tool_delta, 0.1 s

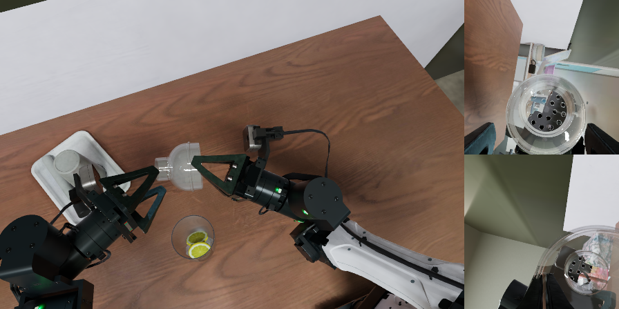R -51 448 185, -92 -25 32, -19 96 21, 4. L -134 481 159, 65 14 74, 2 -99 16, 64. Camera 760, 0 91 40, 100 0 0

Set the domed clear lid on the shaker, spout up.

R500500500500500500496 L507507514498503500501
